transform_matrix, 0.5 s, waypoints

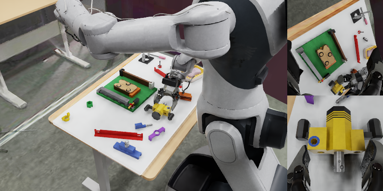R 234 10 29, -8 86 -50, 100 9 0, 86. L 613 41 313, 27 -64 -72, -42 -75 51, 108. Camera -219 846 883, 43 -64 -64, -83 -56 0
right matrix: -0.044 0.996 -0.076 0.234 0.496 0.088 0.864 0.010 0.867 0.000 -0.498 0.029; gripper: 0.086
left matrix: 0.866 -0.424 0.266 0.613 -0.169 -0.749 -0.641 0.041 0.471 0.510 -0.720 0.313; gripper: 0.108

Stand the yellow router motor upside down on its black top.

right matrix: -0.026 0.997 -0.072 0.233 0.519 0.075 0.852 0.011 0.855 -0.015 -0.519 0.056; gripper: 0.046
left matrix: 0.866 -0.424 0.267 0.613 -0.169 -0.749 -0.641 0.041 0.471 0.510 -0.720 0.313; gripper: 0.109
